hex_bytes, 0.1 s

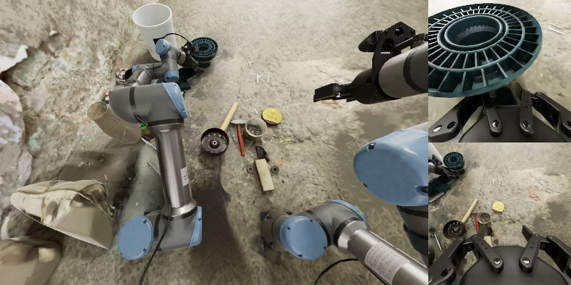R 338 368 298, 3 89 45, 100 -2 -2, 88. L -98 749 857, 53 75 39, 58 1 -81, 58. Camera 769, 0 92 40, 100 0 0

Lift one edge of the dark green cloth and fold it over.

80080080080080080000080180080A80080080058C
